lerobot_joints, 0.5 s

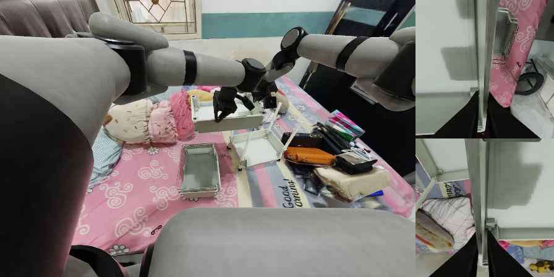R joints -78 24 -60 -54 -71 -63 -29, 628 -153 427, 34 3 -94, -12 99 -1, 10. L joints -83 13 -77 -89 -19 75 -100, 495 25 422, -5 27 -96, -99 -12 2, 9. Torso joints 488. Base. Camera 65 61 761, 69 0 -72, 1 -100 0
{"right_j1.pos": -78.3, "right_j2.pos": 24.4, "right_j3.pos": -60.4, "right_j4.pos": -54.4, "right_j5.pos": -71.2, "right_j6.pos": -63.4, "right_j7.pos": -29.5, "right_grip.pos": 11, "left_j1.pos": -82.7, "left_j2.pos": 12.7, "left_j3.pos": -77.4, "left_j4.pos": -89.2, "left_j5.pos": -18.7, "left_j6.pos": 74.5, "left_j7.pos": -99.7, "left_grip.pos": 10, "t1.pos": 488.2, "forward.pos": 0.0, "left.pos": 0.0, "turn_left.pos": 0.0}

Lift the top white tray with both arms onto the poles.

{"right_j1.pos": -75.2, "right_j2.pos": 20.9, "right_j3.pos": -52.0, "right_j4.pos": -50.6, "right_j5.pos": -85.1, "right_j6.pos": -69.0, "right_j7.pos": -22.2, "right_grip.pos": 0, "left_j1.pos": -85.2, "left_j2.pos": 8.2, "left_j3.pos": -78.8, "left_j4.pos": -82.4, "left_j5.pos": -13.0, "left_j6.pos": 75.7, "left_j7.pos": -96.9, "left_grip.pos": 0, "t1.pos": 488.2, "forward.pos": 0.0, "left.pos": -0.2, "turn_left.pos": 0.0}
